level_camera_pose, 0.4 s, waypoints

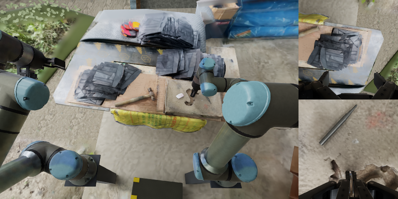R 314 906 564, 0 100 0, -47 0 -88, 6. L -409 523 462, 0 88 47, -100 0 1, 88. Camera 935, 1 86 50, 100 -2 0
R578727391500600500453500412006 L398631366500588547400500501088

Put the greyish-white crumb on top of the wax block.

R578718391500600500453500412000
